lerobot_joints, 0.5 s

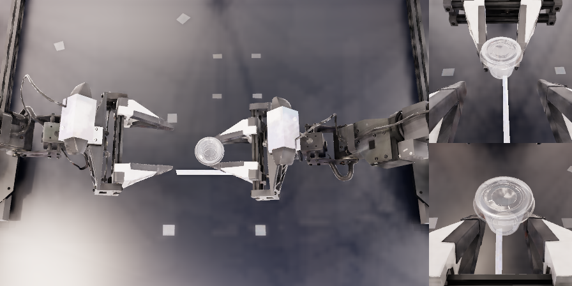R joints -2 10 50 -1 -41 -1, 11 -1 117, 0 95 -32, 100 0 1, 31. L joints 1 -10 63 2 -33 -2, 11 76 157, 1 -94 -34, -100 -1 1, 60. Camera -171 -6 814, 28 1 -96, 1 -100 -1
{"right_j1.pos": -1.9, "right_j2.pos": 10.2, "right_j3.pos": 49.8, "right_j4.pos": -1.2, "right_j5.pos": -41.1, "right_j6.pos": -0.6, "right_grip.pos": 52, "left_j1.pos": 1.4, "left_j2.pos": -10.1, "left_j3.pos": 63.1, "left_j4.pos": 2.2, "left_j5.pos": -33.4, "left_j6.pos": -1.7, "left_grip.pos": 100}

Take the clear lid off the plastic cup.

{"right_j1.pos": -1.9, "right_j2.pos": 10.1, "right_j3.pos": 50.0, "right_j4.pos": -1.2, "right_j5.pos": -41.1, "right_j6.pos": -0.6, "right_grip.pos": 40, "left_j1.pos": 1.0, "left_j2.pos": -8.3, "left_j3.pos": 61.8, "left_j4.pos": 1.6, "left_j5.pos": -34.3, "left_j6.pos": -0.6, "left_grip.pos": 100}
